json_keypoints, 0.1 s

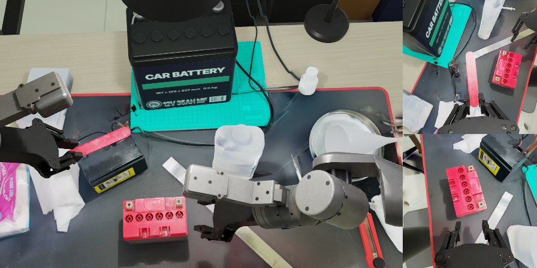R 268 17 108, 10 63 -77, 99 -16 0, 39. L 353 218 206, 22 -53 -82, -90 -43 4, 16. Camera 121 22 823, 38 -1 -92, -2 -100 0
{"right": {"points": [255.4, -59.3, 200.5, 238.3, 21.5, 108.4, 297.0, 11.8, 108.3]}, "left": {"points": [327.1, 281.4, 304.4, 336.5, 209.9, 206.7, 369.4, 225.4, 205.3]}}

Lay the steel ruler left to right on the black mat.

{"right": {"points": [254.3, -63.9, 197.7, 240.2, 15.6, 103.8, 300.1, 2.1, 103.5]}, "left": {"points": [338.9, 293.9, 312.0, 360.2, 226.8, 214.2, 379.2, 237.4, 213.6]}}
